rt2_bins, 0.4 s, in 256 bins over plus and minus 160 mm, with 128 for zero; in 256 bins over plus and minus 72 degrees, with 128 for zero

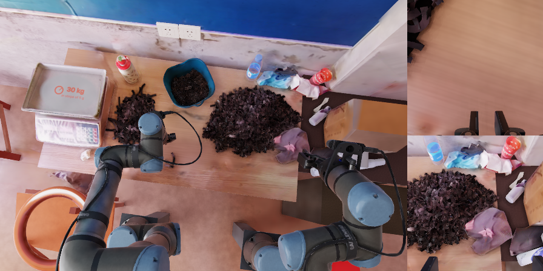R 372 -329 425, 49 -1 -87, -1 -100 0, 87. L 404 209 74, 0 0 -100, 32 -95 0, 19. Camera 210 3 1254, 21 3 -98, 13 -99 0

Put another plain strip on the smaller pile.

0 128 128 128 128 128 128 0 100 100 118 128 128 132 199
